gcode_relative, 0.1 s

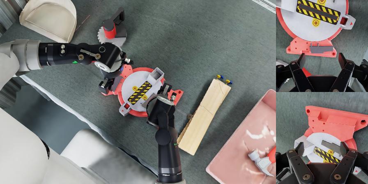R 412 -79 93, 41 21 -89, -89 -12 -44, 77. L 386 86 86, 0 -1 -100, -99 -13 0, 78. Camera 138 -179 1102, 24 16 -96, 56 -83 0

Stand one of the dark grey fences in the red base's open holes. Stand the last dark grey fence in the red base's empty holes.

T1 G91 G1 X-4.5 Y8.5 Z-1.2 A0.7 B3.0 C-1.9 S76.5
T2 G91 G1 X0.9 Y1.6 Z0.9 A0.3 B-0.2 C0.0 S77.9
